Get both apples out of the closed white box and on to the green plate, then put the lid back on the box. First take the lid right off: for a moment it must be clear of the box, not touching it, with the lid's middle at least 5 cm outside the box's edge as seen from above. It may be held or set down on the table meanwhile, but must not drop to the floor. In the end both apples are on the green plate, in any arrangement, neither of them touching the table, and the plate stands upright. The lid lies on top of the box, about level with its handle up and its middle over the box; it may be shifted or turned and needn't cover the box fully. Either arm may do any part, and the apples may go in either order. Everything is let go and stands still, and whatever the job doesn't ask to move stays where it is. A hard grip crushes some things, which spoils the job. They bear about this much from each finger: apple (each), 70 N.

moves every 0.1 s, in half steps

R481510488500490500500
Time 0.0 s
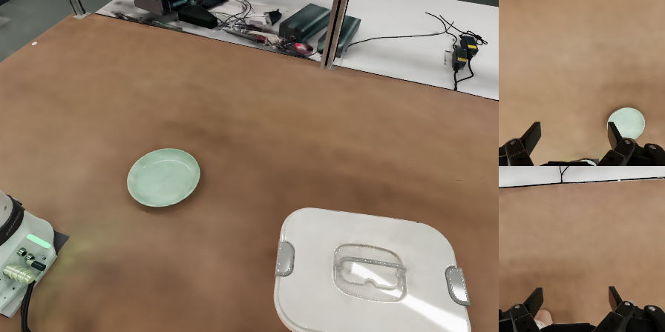C552 R668561370503600509593501463088e618518257 L412581459499600493592499460088e370518351

R463518475498482500500
R433532457498468498500
R411538441498456498500
R393546422500448496500
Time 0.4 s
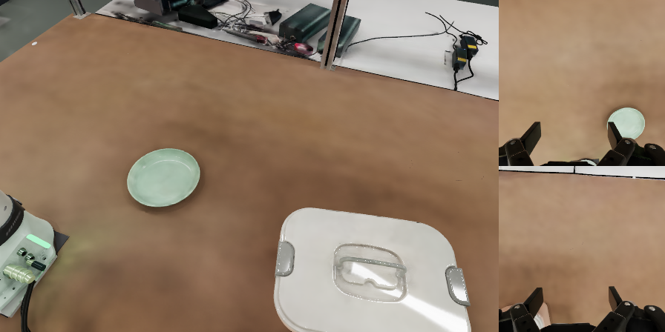C552 R659566367501600508597501477088e616517252 L412581459499600493592499460088e370518351

R382552407500442496500
R377556398501438494500
R378560396501436494500
R380562397501436494500
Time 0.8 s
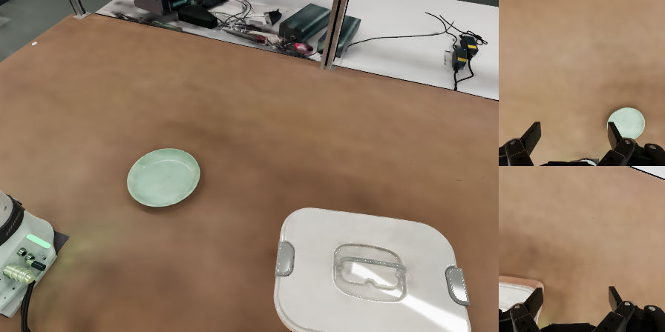C552 R641573356499600506600501507088e612515237 L412581459499600493592499460088e370518351

R381564399501436494500
R383564401501436494500
R385564403501436494500
R387562404503436494490
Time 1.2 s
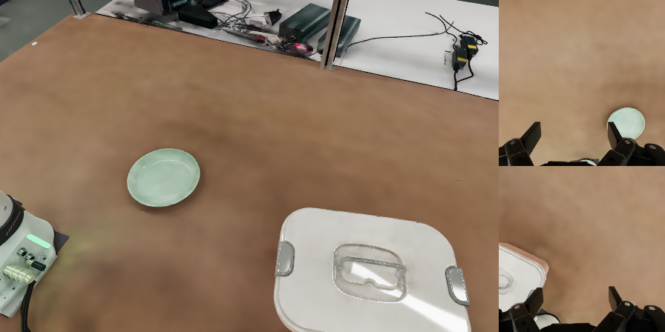C552 R622582344498600504593500538087e610516222 L412581459499600493592499460088e370518351

R389562406503438494490
R388560408502438496486
R386560409502438496493
R386560411502436498487
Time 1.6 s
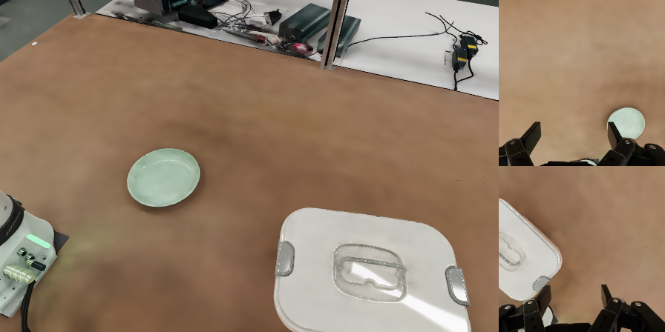C552 R604592331500600502576499564070e611519211 L412581459499600493592499460088e370518351

R384560413502436498493
R381560415502438500488
R379558415502438502493
R381558417502440502486
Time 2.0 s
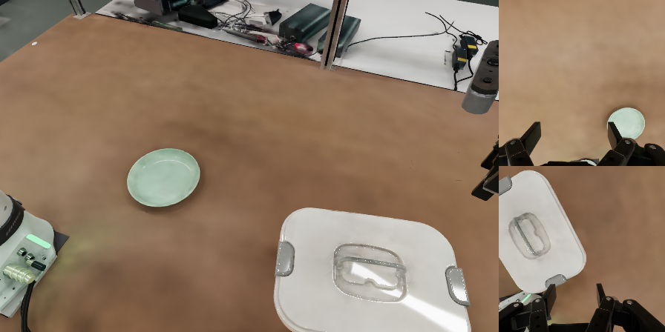C552 R586601319501600500552499585057e614522203 L412581459499600493592499460088e370518351

R385560419501440504491
R394560427501444504487
R404558432500446504494
R415556441500456502494
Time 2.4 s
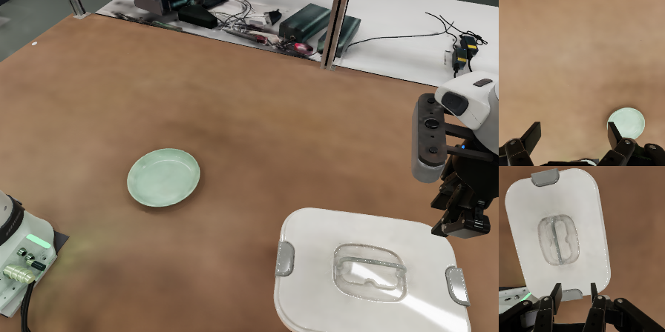C552 R570610308502600500527500596043e619524201 L412581459499600493592499460088e370518351

R422554448500464504500
R433552457500476504500
R440550462500486504500
R451546472500494504500
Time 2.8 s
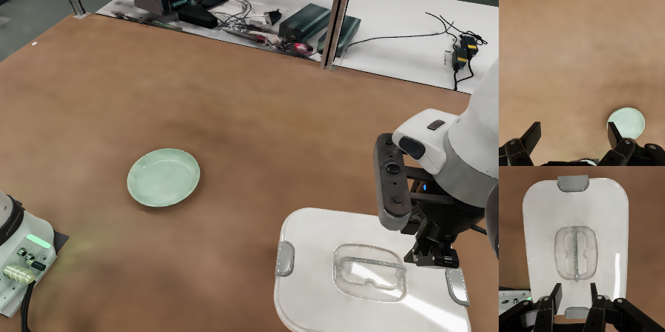C552 R560617301502600500514500599043e620524201 L412581459499600493592499460088e370518351

R459544477
R472530484
R481518492
R486506496
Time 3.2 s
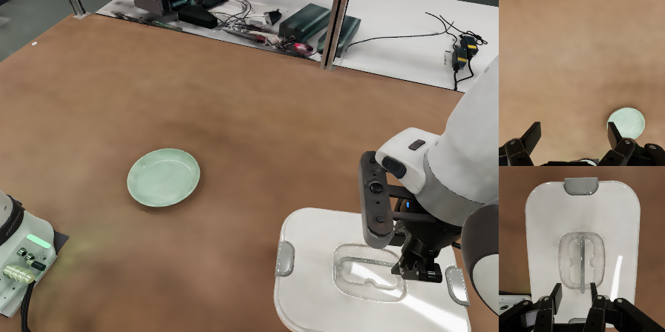C552 R557622299502600500513500599043e620523202 L412581459499600493592499460088e370518351

R488502499
R490500497
R490500497
R492502497
